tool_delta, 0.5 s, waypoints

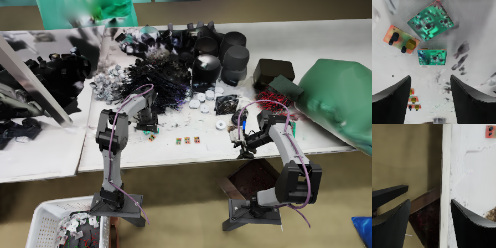R 246 849 380, -70 71 -7, -12 -2 99, 54. L -144 953 566, 1 100 -4, -5 4 100, 53. Camera 1003, 2 85 53, 100 -2 0

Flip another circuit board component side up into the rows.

R500500500500500500499 L507501503500500499501
